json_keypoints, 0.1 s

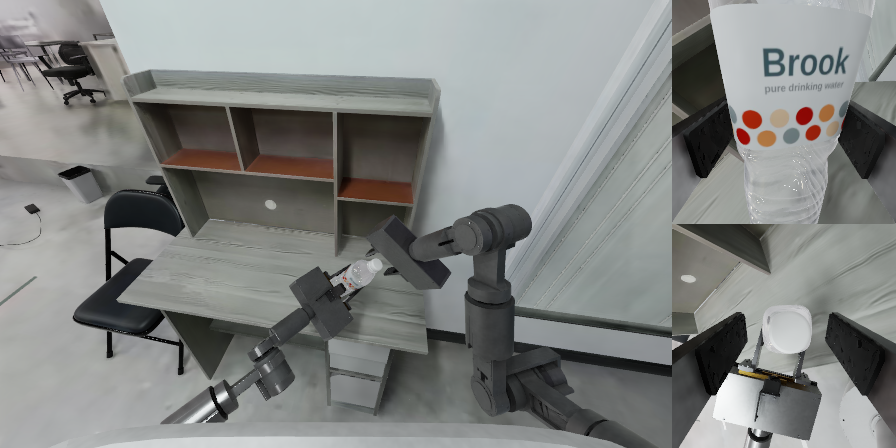R 534 -108 586, 56 28 -78, -43 -71 -56, 59. L 572 -48 478, 73 -67 -14, -62 -57 -54, 61. Base. Camera 58 2 1096, 78 0 -63, 0 -100 0
{"right": {"points": [467.3, -142.1, 679.6, 551.1, -80.3, 608.0, 517.3, -136.2, 563.7]}, "left": {"points": [484.0, 32.4, 494.8, 546.5, -70.8, 456.0, 597.2, -24.4, 499.6]}, "base": [0.0, 0.0, 0.000]}

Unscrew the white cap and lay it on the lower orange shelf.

{"right": {"points": [470.1, -137.6, 670.9, 552.3, -78.1, 597.4, 521.5, -129.8, 556.8]}, "left": {"points": [484.1, 32.5, 494.8, 552.6, -65.2, 461.0, 591.3, -29.8, 494.4]}}
